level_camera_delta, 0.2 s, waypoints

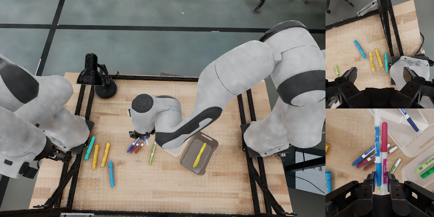R -63 902 274, -4 100 -3, 96 5 29, 19. L -343 692 140, 0 100 -1, -95 0 31, 85. Camera 1043, 2 91 42, 100 -2 0

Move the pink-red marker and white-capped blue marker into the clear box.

R523490575499448503481 L500500500
